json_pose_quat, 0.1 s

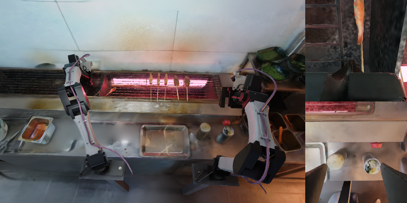R 311 -351 347, 63 1 -78, 1 -100 0, 87. L 495 465 221, 46 -6 -89, 0 -100 7, 0. Camera -176 30 1063, 56 2 -83, 4 -100 0
{"right": {"position": [0.311, -0.351, 0.347], "rotation": [0.003, -0.943, -0.004, -0.332], "gripper": 0.087}, "left": {"position": [0.495, 0.465, 0.221], "rotation": [0.035, 0.971, 0.010, 0.236], "gripper": 0.000}}

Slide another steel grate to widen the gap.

{"left": {"position": [0.496, 0.435, 0.238], "rotation": [0.007, 0.969, 0.008, 0.247]}}
